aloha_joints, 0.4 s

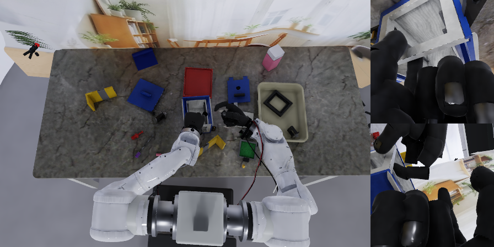R joints -78 -62 64 -65 45 -10 48, 434 -91 179, -5 76 64, -61 -53 59, 40, tips -18 -117 215, -6 -162 204, -25 -123 111, 3 -113 108, 6 -116 93. L joints 81 -71 -38 -107 87 37 -39, 399 -14 99, 6 -51 -86, 99 11 0, 14, tips 22 143 193, 30 161 183, -4 137 98, 19 125 96, 23 129 78. Camera -14 32 1277, 34 2 -94, 4 -100 0
[1.409, -1.238, -0.659, -1.869, 1.522, 0.642, -0.674, 0.15, 0.022, 0.143, 0.193, 0.030, 0.161, 0.183, -0.004, 0.137, 0.098, 0.019, 0.125, 0.096, 0.023, 0.129, 0.078, -1.356, -1.086, 1.122, -1.135, 0.790, -0.179, 0.838, 0.41, -0.018, -0.117, 0.215, -0.006, -0.162, 0.204, -0.025, -0.123, 0.111, 0.003, -0.113, 0.108, 0.006, -0.116, 0.093]

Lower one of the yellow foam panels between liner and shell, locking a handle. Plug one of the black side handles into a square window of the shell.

[1.387, -1.230, -0.662, -1.934, 1.555, 0.644, -0.764, 0.28, 0.017, 0.138, 0.196, 0.028, 0.167, 0.187, -0.004, 0.137, 0.098, 0.019, 0.125, 0.096, 0.023, 0.129, 0.078, -1.330, -1.058, 1.103, -1.145, 0.704, -0.238, 0.843, 0.26, -0.012, -0.125, 0.212, -0.002, -0.154, 0.200, -0.025, -0.123, 0.111, 0.003, -0.113, 0.108, 0.006, -0.116, 0.093]
